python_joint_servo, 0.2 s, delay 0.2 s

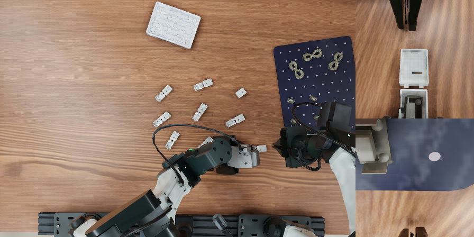R joints -13 97 48 -50 -18 65, 227 -251 18, -6 36 -93, -99 -16 0, 5. L joints -56 120 46 38 24 15, 210 -166 14, 10 -82 -56, -99 -12 1, 15. Camera 294 17 894, 0 1 -100, 2 -100 -1
right.servo_j([-0.234, 1.686, 0.832, -0.871, -0.314, 1.131])
right.gripper.move(0.005)
left.servo_j([-0.979, 2.089, 0.802, 0.659, 0.411, 0.264])
left.gripper.move(0.015)

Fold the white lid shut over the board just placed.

right.servo_j([-0.224, 1.694, 0.807, -0.869, -0.370, 1.149])
right.gripper.move(0.004)
left.gripper.move(0.005)
